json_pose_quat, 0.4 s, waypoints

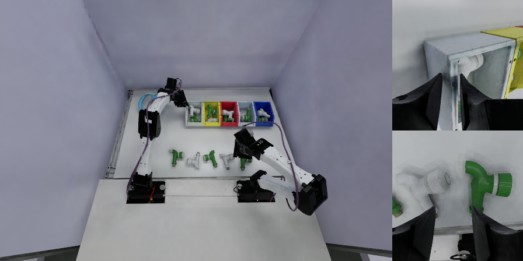R 161 -222 94, 43 0 -90, -13 -99 -6, 46. L 550 93 79, 45 -50 -74, -3 -84 54, 22. Camera -197 32 965, 52 -1 -86, -1 -100 0
{"right": {"position": [0.161, -0.222, 0.094], "rotation": [0.014, -0.973, 0.068, -0.221], "gripper": 0.046}, "left": {"position": [0.550, 0.093, 0.079], "rotation": [0.278, 0.933, 0.050, 0.225], "gripper": 0.022}}

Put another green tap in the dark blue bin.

{"right": {"position": [0.135, -0.250, 0.084], "rotation": [-0.016, -0.974, 0.070, -0.213]}, "left": {"position": [0.551, 0.095, 0.077], "rotation": [0.276, 0.933, 0.052, 0.225], "gripper": 0.002}}
